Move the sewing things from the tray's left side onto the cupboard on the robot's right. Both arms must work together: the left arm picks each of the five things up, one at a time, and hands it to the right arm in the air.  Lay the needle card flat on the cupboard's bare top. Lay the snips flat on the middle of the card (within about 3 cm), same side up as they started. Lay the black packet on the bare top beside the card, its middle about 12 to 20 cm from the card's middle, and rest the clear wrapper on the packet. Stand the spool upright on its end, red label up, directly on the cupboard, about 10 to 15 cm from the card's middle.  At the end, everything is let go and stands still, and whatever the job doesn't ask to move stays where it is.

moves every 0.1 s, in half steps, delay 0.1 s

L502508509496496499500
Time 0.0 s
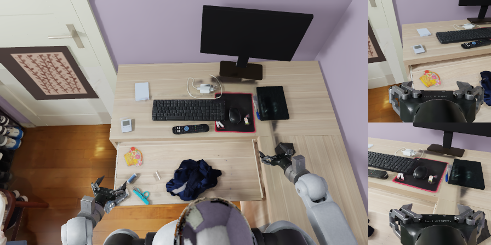C563 R592785361478560577596499528102e631735215 L421781325518559579598500478102e426735177

L503516517492492498500
L511526535486486499500e455528537
L513538546482482498500e371478556
L520542549480482498500
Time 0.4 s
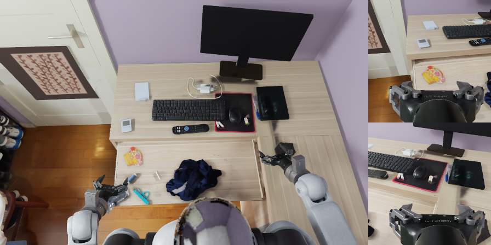C563 R592785361478560577596499528102e631735215 L422786332510565575599496490102e415736186

L516554542475480501500
L515556544475480501500e368486638
L514552548476480499500e408512642
L510550549478480499500
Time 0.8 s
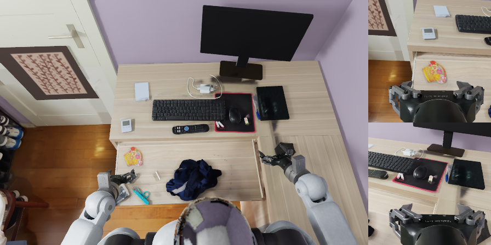C563 R592785361478560577596499528102e631735215 L425797340500578563600494507102e390734209

L510546551480480500500
L511548552478478497500e491552629
L509548553478478499500e501548627
L503548552477480501500
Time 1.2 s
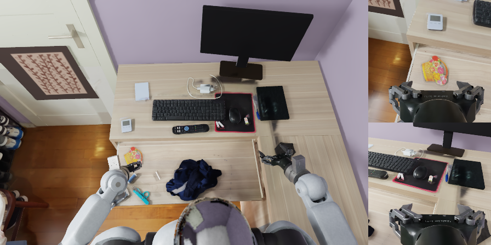C563 R592785361478560577596499528102e631735215 L427806349493586550598495522102e386743232

L507544544480480498500
L502530531488486499500e508512569
L500528520490488500500e490488557
L493530515490490500500
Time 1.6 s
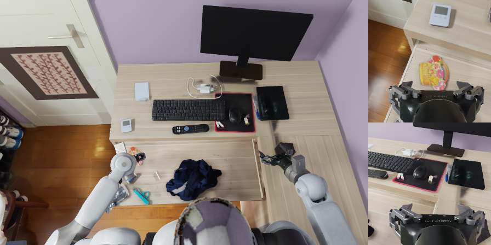C563 R592785361478560577596499528102e631735215 L429814357488592537594498535102e390751251

L495528513490490500500
L496524509492492500500e496490538
L500518508494494499500e484476537
L493510505496496501500
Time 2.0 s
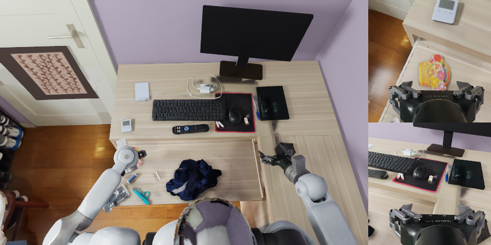C563 R592785361478560577596499528102e631735215 L429819359487594531592499540102e390750258

L497508503496496501500
L497510503e485478523
L499512504496496499500e478468526
L491512502496496501500
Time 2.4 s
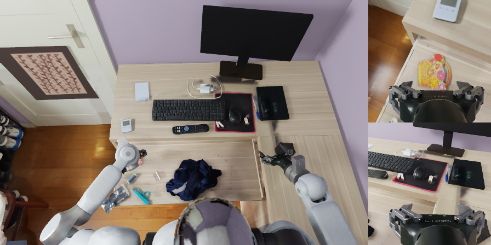C563 R592785361478560577596499528102e631735215 L429820359487595529591500542102e388748262

L495512503496496501500
L496508501e491486514
Le488482510
L494500501
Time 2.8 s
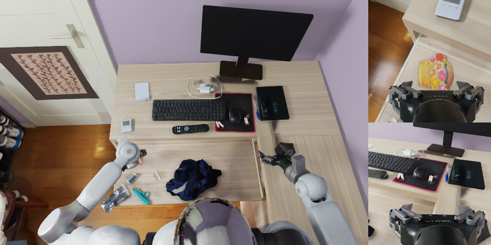C563 R592785361478560577596499528102e631735215 L428822360486595526590502544102e387745265

hold
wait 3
L502504502
L501508504
L503508505500502498500e485476513
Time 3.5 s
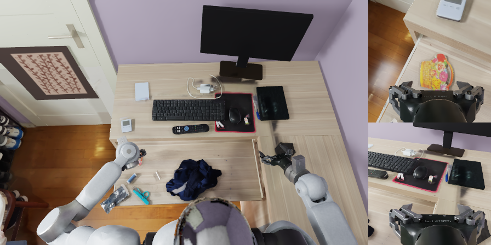C563 R592785361478560577596499528102e631735215 L428823360486595526590502544102e386743266

L503508503e480468516
L495508503502502502500
L503510503500504500500
L502506502
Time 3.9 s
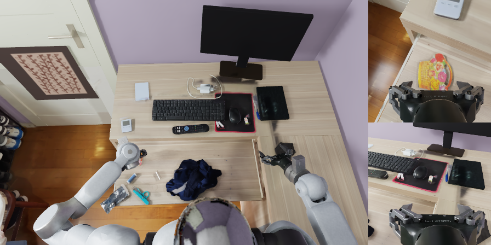C563 R592785361478560577596499528102e631735215 L429825360487595527591501542102e384740268

L502506502e491480514
L503508505500502500500e490478516
L497510503
L500508502
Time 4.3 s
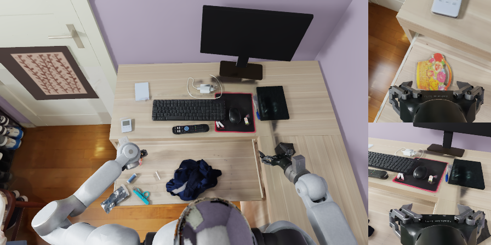C563 R592785361478560577596499528102e631735215 L429827361487595527591501541102e383738270

L502506502500502500500
L501508504e496488509
L501510504e496486511
L495506503
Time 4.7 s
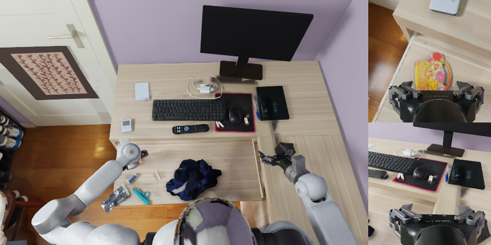C563 R592785361478560577596499528102e631735215 L430828362487595527592501540102e383738271

L498508502
L497508503
L497510503
L499506504
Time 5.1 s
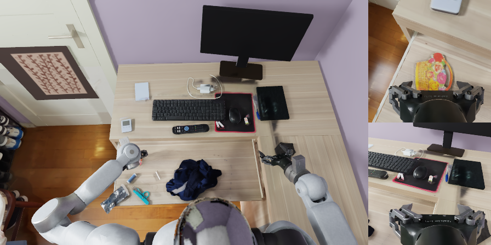C563 R592785361478560577596499528102e631735215 L429830362487595527592501540102e383737272

L500508502e496490509
L502510502e496488509
L495508503
L497506503
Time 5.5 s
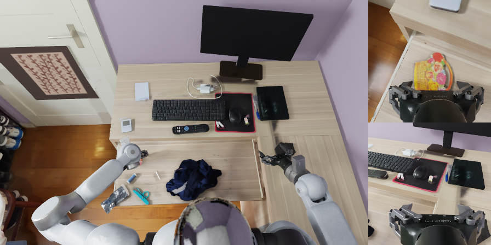C563 R592785361478560577596499528102e631735215 L429832362487595527592501540102e383736273

L497506503
L499506504
L499506504
L500500500
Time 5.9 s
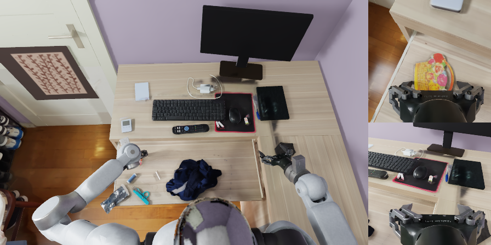C563 R592785361478560577596499528102e631735215 L429832363487595527592501540102e383736273

L500500500
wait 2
L501496496
L503492495
Re517476506 L503492497500500500495
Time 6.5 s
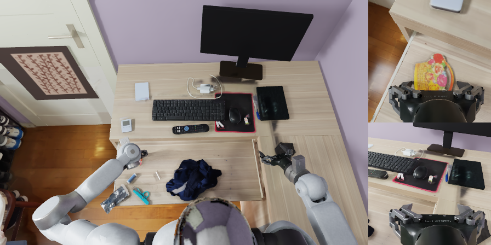C563 R592785361478560577596499528102e631735215 L429832363487595527592501540102e383736273

Re517476506 L502496500502500500495
L498498500502500500490
L500498498500500500490
L500498500500500500490
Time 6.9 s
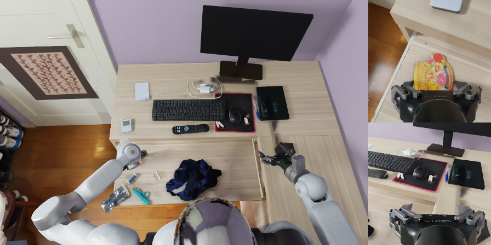C563 R592785361478560577596499528102e632733216 L429832363487595527592501540092e383736273

L500498500500500500490
L500500500500500500490
L500500500500500500495
L500500500500500500495
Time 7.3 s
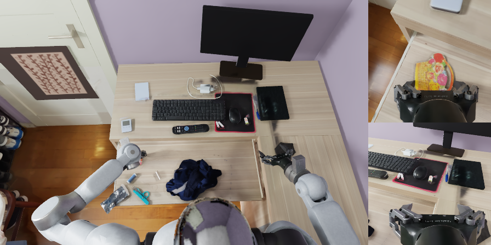C563 R592785361478560577596499528102e633733216 L429831363487595527592501540089e383736273

R492500498500494498500 L501490496500500500495
R484500497498488498500 L500478490500500500505
R475502495497478495500e546438532 L505460485500502500500
R469500493497472493500e557420547 L512448480502506500500
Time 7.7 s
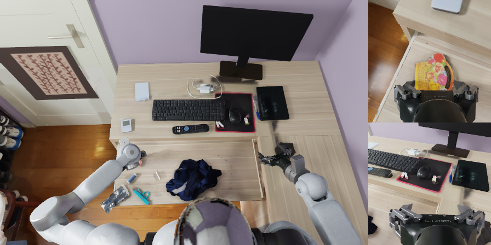C563 R589785360473560575594499535102e635729218 L429829361487595527592501540089e382735272

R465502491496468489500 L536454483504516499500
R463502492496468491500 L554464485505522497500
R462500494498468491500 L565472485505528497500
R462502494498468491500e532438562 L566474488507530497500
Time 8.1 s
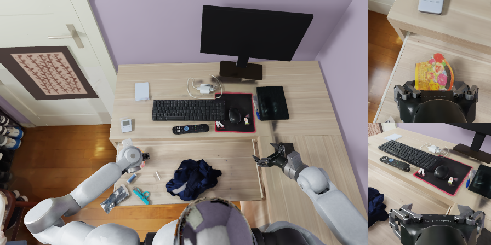C563 R579785358459564565581494558102e645714230 L438820357492595531596499526088e380731271

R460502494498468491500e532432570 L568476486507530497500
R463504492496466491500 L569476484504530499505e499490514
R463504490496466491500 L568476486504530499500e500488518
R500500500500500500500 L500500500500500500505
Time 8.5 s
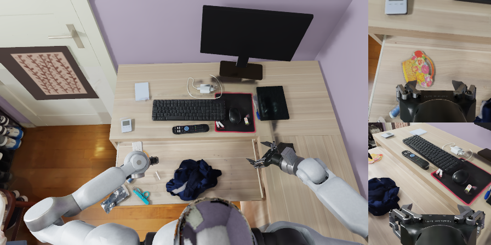C563 R570785356448568552565491576102e650704241 L452816354500594535600498505081e379730272

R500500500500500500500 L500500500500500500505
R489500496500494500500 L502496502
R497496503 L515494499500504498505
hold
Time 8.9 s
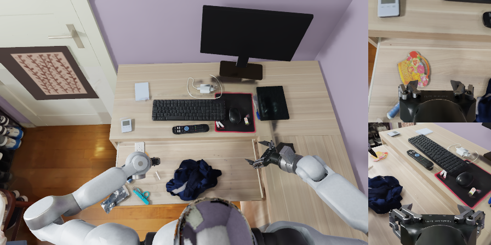C563 R570785356448568552565491576102e650702243 L451816354500594535600498505076e379730273

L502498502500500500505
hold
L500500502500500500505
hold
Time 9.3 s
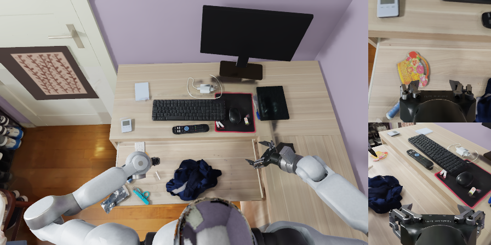C563 R570785356448568552565491576102e650702243 L452816354500594535600498505070e379730273

L500500500500500500505
hold
L500500500500500500505
hold
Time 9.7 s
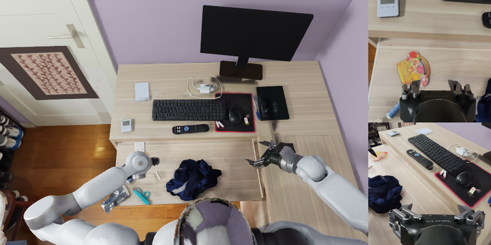C563 R570785356448568552565491576102e650703243 L452816354500594535600498505065e379730273

L500500500500500500505
hold
L500500500500500500505
hold
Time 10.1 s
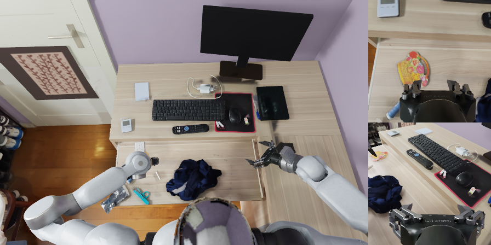C563 R571785356448568552565491576102e650703243 L452816354500594535600498505060e379730273

L500500500500500500505
hold
L500500500500500500505
hold
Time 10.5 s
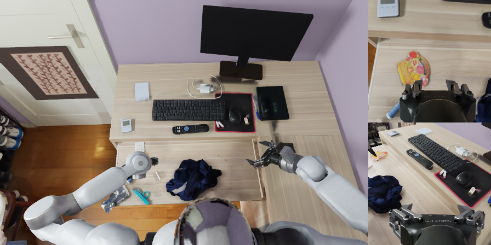C563 R571785356448568552565491576102e650703243 L452816354500594535600498505055e379730273

L500500500500500500505
hold
L500500500500500500505
hold
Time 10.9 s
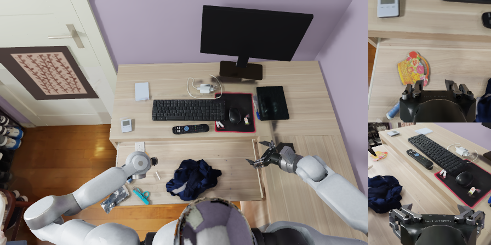C563 R571785356448568552565491576102e650703243 L452816354500594535600498505049e379730273

L500500500500500500505
hold
L500500500500500500505
hold
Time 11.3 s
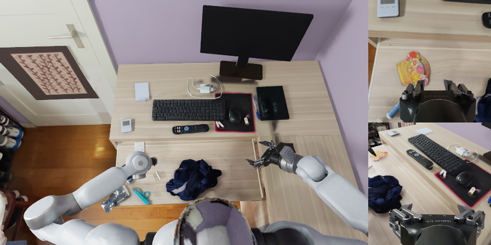C563 R571785356448568552565491576102e650703243 L452816354500594535600498505044e379730273

L500500500500500500505
hold
L500500500500500500505
hold
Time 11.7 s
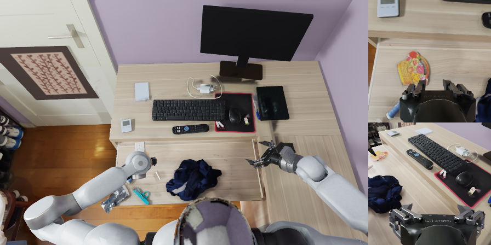C563 R571785356448568552565491576102e650703243 L452816354500594535600498505039e379730273

L500500500500500500505
hold
L500500500500500500505
hold
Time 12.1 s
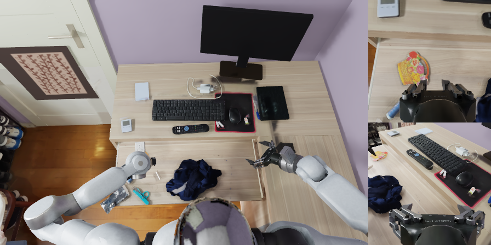C563 R571785356448568552565491576102e650703243 L452816354500594535600498505034e379730273

L500500500500500500505
hold
L500500500500500500505
hold
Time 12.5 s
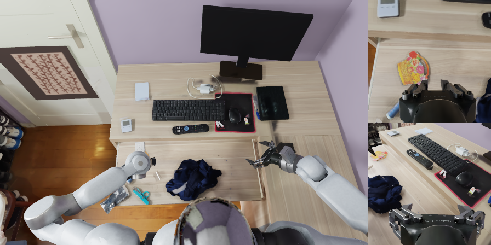C563 R571785356448568552565491576102e650703243 L452816354500594535600498505028e379730273

L500500500500500500505
hold
L500500500500500500505
hold
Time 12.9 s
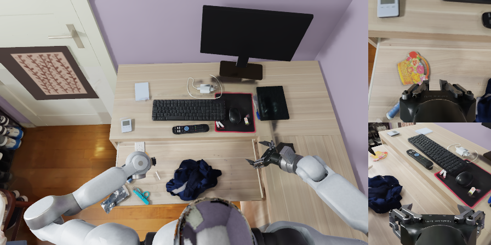C563 R571785356448568552565491576102e650703243 L452816354500594535600498505024e379730273

L500500500500500500505
hold
L500500500500500500505
hold
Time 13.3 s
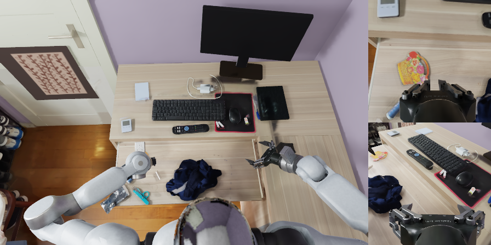C563 R571785356448568552565491576102e650703243 L452816354500594535600498505018e379730273

L500500500500500500505
hold
L500500500500500500505
hold
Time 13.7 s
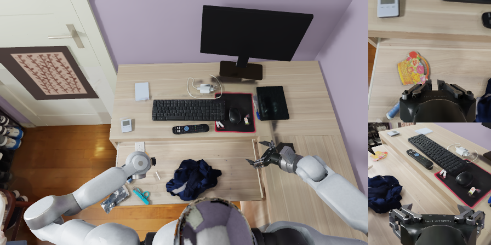C563 R571785356448568552565491576102e650703243 L452816354500594535600498505013e379730273

L500500500500500500505
hold
L500500500500500500505
hold
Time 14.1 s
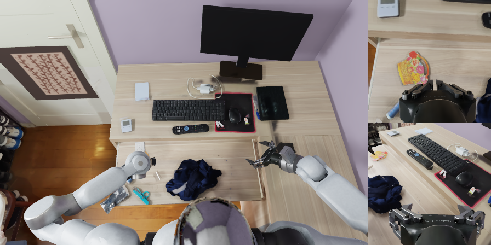C563 R571785356448568552565491576102e650703243 L452816354500594535600498505007e379730273

L500500500500500500505
hold
L500500500500500500505
hold
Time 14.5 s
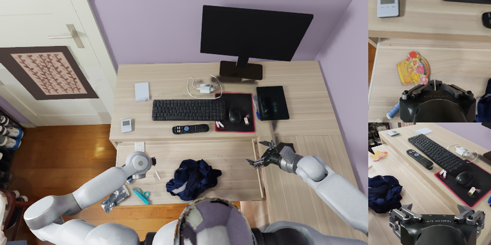C563 R571785356448568552565491576102e650703243 L452816354500594535600498505002e379730273

L500500500500500500505
hold
L500500500500500500505
hold
L491504502500494500540
L483510504500488502540
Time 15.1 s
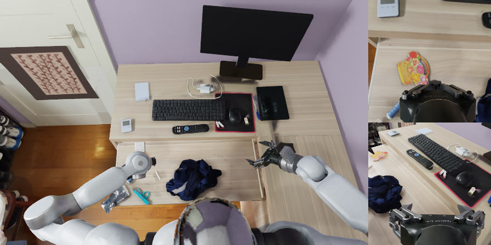C563 R571785356448568552565491576102e650703243 L451816355500594535600497507009e380730273

L467520509496478501540
L463524510494474501540
L467518511497480503540
L478518508498484502540e503498513
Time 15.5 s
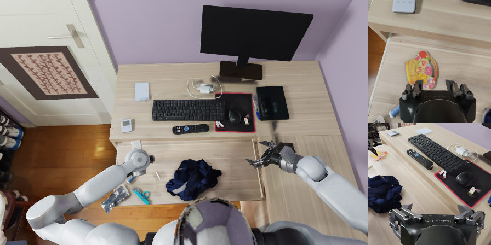C563 R571785356448568552565491576102e650703243 L445819357494594532598499521069e381731274

L480518506496484499533e503496513
L478514510498484502520
L482512508498488502508
L489510506498490502500
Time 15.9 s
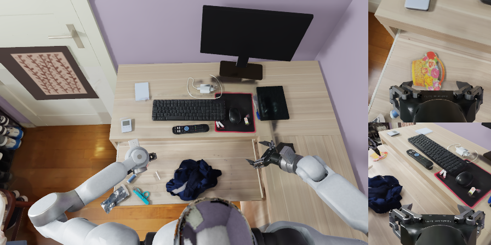C563 R571785356448568552565491576102e650703243 L442822358491595529595500531101e381732276

L489506506500492502500
L495506505500494500500
L493508505500494500500
L493510503498492500500
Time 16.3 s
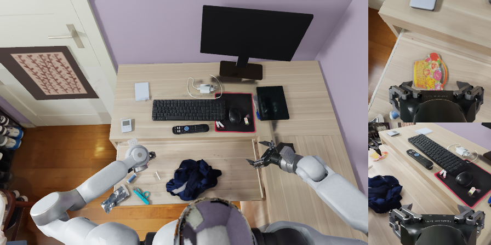C563 R571785356448568552565491576102e650703243 L440823359489595529593500536101e382733276

L491510502498492500500e502494511
L494506501e498490510
L496502501
hold
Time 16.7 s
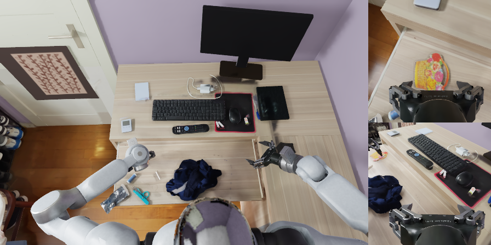C563 R571785356448568552565491576102e650703243 L439825359488595528592501539101e382732278

hold
hold
L498506502
L496510501
L496508501
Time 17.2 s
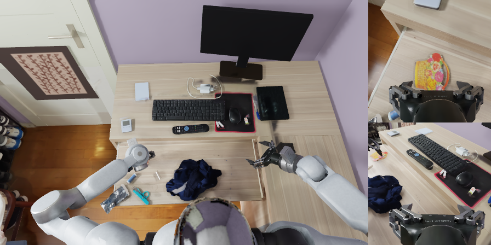C563 R571785356448568552565491576102e650703243 L439825359488595528592500539101e382732278

L496510499
L498512500500502502500
L497514497
L498510498
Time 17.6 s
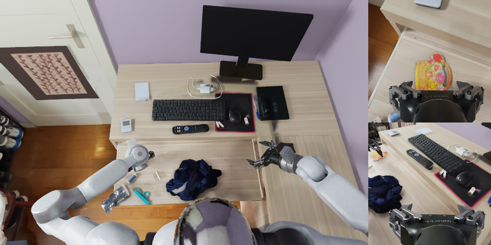C563 R571785356448568552565491576102e650703243 L438827360488595528592501539101e383733278

L498512500
L498512502
L498514500e500496508
L498510500e498494508
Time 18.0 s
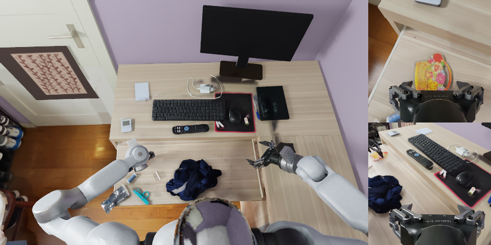C563 R571785356448568552565491576102e650703243 L438829360488595528592501538101e383733278

L498508502
L495510503
L497510503
L500508502
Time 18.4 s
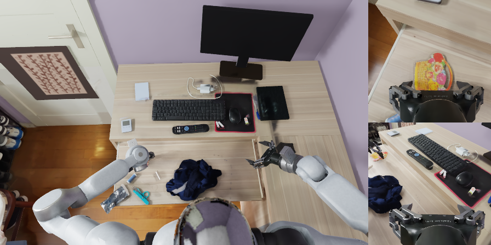C563 R571785356448568552565491576102e650703243 L438831361487595528592501538101e383733279

L500508502
L498510502
L498510500
L500510498
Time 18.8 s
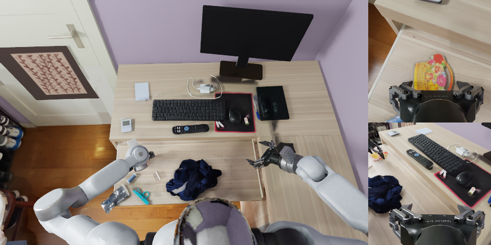C563 R571785356448568552565491576102e650703243 L437832361487595528592501539101e384733279

L500510500
L498510500
L500500500
L500500500
